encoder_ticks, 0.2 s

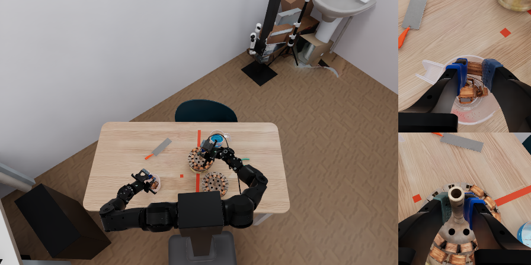R joints 51 35 -67 68 45 27 -9, 376 -17 175, 40 70 -59, 87 -49 1, 14. L joints -20 -71 63 75 -49 -24 -20, 262 249 127, 60 -50 -62, -64 -77 0, 18. Camera -161 -8 1370, 48 -1 -88, -6 -100 -2
2631,2442,1291,2823,2565,2352,1945,14,1823,1242,2769,2901,1486,1778,1819,18

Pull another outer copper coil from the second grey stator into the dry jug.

2626,2444,1284,2818,2562,2351,1938,0,1831,1245,2775,2870,1494,1768,1795,0
